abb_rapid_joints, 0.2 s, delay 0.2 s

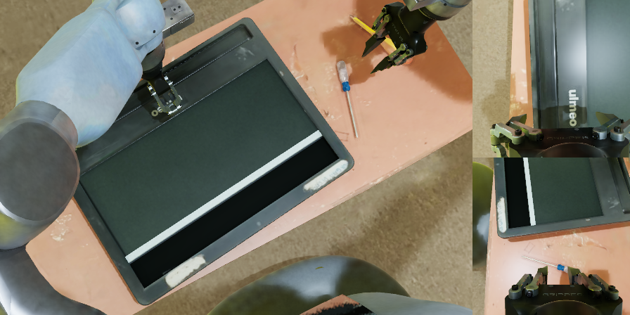R joints -108 -29 55 97 45 -8 -55, 421 -302 154, 0 35 -94, 100 -1 0, 31. L joints -48 -86 113 -67 -77 38 42, 557 44 83, 0 0 -100, -99 -14 0, 103. Camera 175 70 1095, 20 -10 -97, -43 -90 0
T_ROB_R: MoveAbsJ [-107.8,-28.5,55.4,97.3,44.9,-7.6,-55.1], vmax, fine, tool0;
T_ROB_R: g_MoveTo 30.9;
T_ROB_L: MoveAbsJ [-48.0,-85.5,113.4,-67.1,-77.0,37.7,42.0], vmax, fine, tool0;
T_ROB_L: g_MoveTo 103.4;

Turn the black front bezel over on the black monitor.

T_ROB_R: g_MoveTo 31.9;
T_ROB_L: MoveAbsJ [-45.8,-85.8,113.5,-66.2,-77.0,37.2,40.4], vmax, fine, tool0;
